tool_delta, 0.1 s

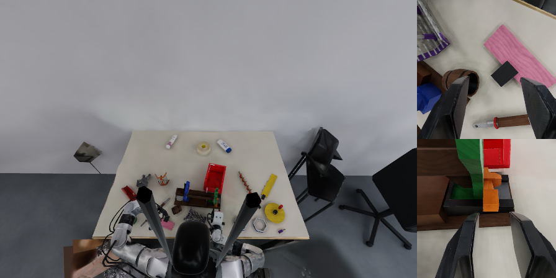R 52 1014 330, 5 35 93, 99 11 -10, 25. L -238 976 279, 42 91 -6, -84 36 -39, 48. Camera 1061, 1 76 65, 100 -1 0

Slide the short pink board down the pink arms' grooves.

R500500500500500500499 L495501508488494521501
